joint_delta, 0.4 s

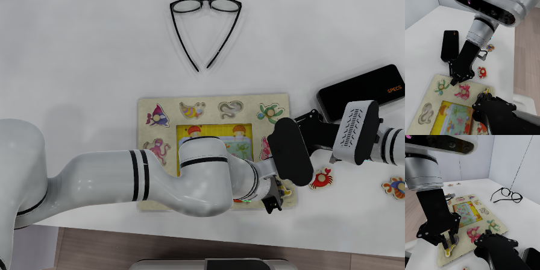R joints 22 103 -108 -41 -73 -56 70, 353 -120 21, 27 73 -63, 94 -35 0, 0. L joints -65 -118 151 69 123 48 -189, 240 -102 28, 3 -38 -92, -96 -26 7, 12. Camera 151 2 852, 23 4 -97, 1 -100 -4

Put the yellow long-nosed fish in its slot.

R499499495499495504504500 L502507504500493493506513
